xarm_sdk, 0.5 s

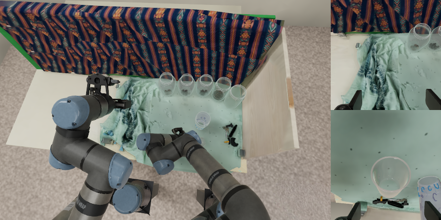R 305 -34 99, 21 -67 -71, 95 31 -1, 88. L 371 283 433, 47 1 -88, 1 -100 0, 87. Camera 112 12 1097, 34 10 -93, 12 -99 -6
right.set_servo_cartesian([304.9, -33.7, 98.9, -179.0, 44.6, 108.5])
right.set_gripper_position(850)
left.set_servo_cartesian([371.3, 283.0, 433.2, -179.7, -28.3, 0.6])
left.set_gripper_position(848)

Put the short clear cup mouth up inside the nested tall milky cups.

right.set_servo_cartesian([304.7, -32.4, 98.6, -179.5, 45.7, 106.7])
right.set_gripper_position(849)
left.set_gripper_position(850)
